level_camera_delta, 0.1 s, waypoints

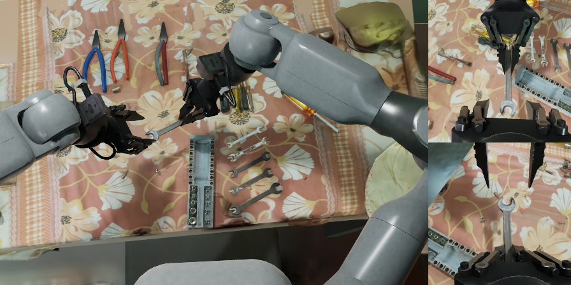R -72 1051 323, -48 84 -26, -47 1 88, 13. L -143 997 288, 45 86 24, 47 0 -88, 57. Camera 1167, 0 97 25, 100 0 0

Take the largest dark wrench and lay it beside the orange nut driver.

R535504515502513499487 L499500499500500500501
